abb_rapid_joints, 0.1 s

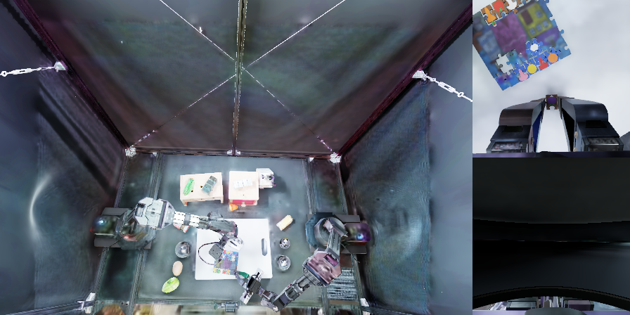R joints 47 40 16 -86 69 143, -189 -23 20, 53 78 -34, -83 56 -1, 0. L joints -3 28 -1 -8 65 124, -53 19 40, -13 6 -99, 57 82 -2, 11. Camera -205 19 1252, 44 -2 -90, 2 -100 4
T_ROB_R: MoveAbsJ [47.2,39.9,15.7,-85.6,69.1,143.0], vmax, fine, tool0;
T_ROB_R: g_MoveTo 0.0;
T_ROB_L: MoveAbsJ [-2.8,28.2,-0.9,-8.3,65.3,124.3], vmax, fine, tool0;
T_ROB_L: g_MoveTo 11.5;

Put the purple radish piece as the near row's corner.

T_ROB_R: MoveAbsJ [47.2,40.0,16.0,-85.0,68.8,143.1], vmax, fine, tool0;
T_ROB_L: MoveAbsJ [-13.7,20.9,9.0,-11.7,56.2,97.8], vmax, fine, tool0;
T_ROB_L: g_MoveTo 6.1;
